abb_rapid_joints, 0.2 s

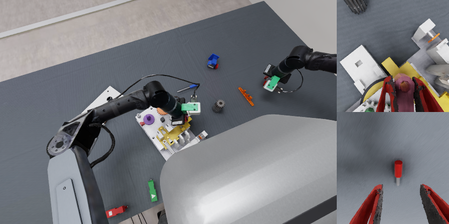R joints 21 103 -79 -25 -69 -91, 386 -586 64, 15 -22 -96, 83 56 0, 37. L joints -28 171 -82 0 63 32, 358 -89 123, -22 -45 -87, -89 45 -1, 18. Camera 169 76 773, 34 -15 -93, -40 -91 0
T_ROB_R: MoveAbsJ [20.6,103.5,-79.1,-25.1,-69.1,-91.5], vmax, fine, tool0;
T_ROB_R: g_MoveTo 36.9;
T_ROB_L: MoveAbsJ [-28.1,170.7,-82.2,-0.3,63.1,31.5], vmax, fine, tool0;
T_ROB_L: g_MoveTo 18.2;

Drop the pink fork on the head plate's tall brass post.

T_ROB_R: g_MoveTo 37.6;
T_ROB_L: MoveAbsJ [-27.6,170.6,-82.5,-0.4,62.9,31.7], vmax, fine, tool0;
T_ROB_L: g_MoveTo 0.0;
